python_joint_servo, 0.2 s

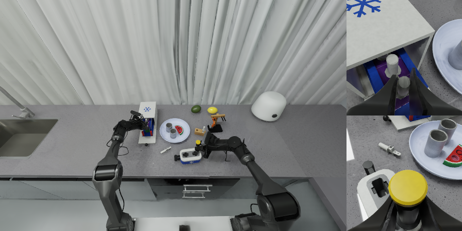R joints 7 85 -64 58 53 -88, 338 -103 135, 36 70 -62, 91 -41 7, 22. L joints 4 111 -97 -43 42 54, 532 228 115, 66 -37 -65, -49 -87 0, 13. Camera -64 31 822, 69 0 -73, -2 -100 -2
right.servo_j([0.123, 1.481, -1.119, 1.010, 0.923, -1.539])
right.gripper.move(0.022)
left.servo_j([0.074, 1.939, -1.692, -0.745, 0.733, 0.942])
left.gripper.move(0.013)

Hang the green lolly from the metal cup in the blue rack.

right.servo_j([0.115, 1.507, -1.087, 1.085, 0.976, -1.582])
right.gripper.move(0.000)
left.gripper.move(0.000)
